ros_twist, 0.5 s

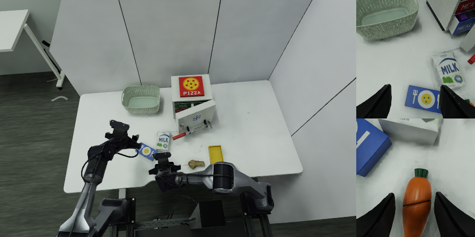R 195 100 26, 54 4 -84, 8 -100 0, 42. L 278 229 226, 61 -26 -75, -40 -92 0, 51. Camera -99 32 1038, 48 -1 -88, -7 -100 -2

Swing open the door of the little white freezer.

right_twist: {linear: {x: 0.120, y: -0.123, z: 0.193}, angular: {x: 0.01, y: -0.03, z: 0.36}}
right_gripper: {position: 0.037}
left_twist: {linear: {x: 0.000, y: 0.000, z: 0.000}, angular: {x: 0.00, y: 0.00, z: 0.00}}
left_gripper: {position: 0.050}
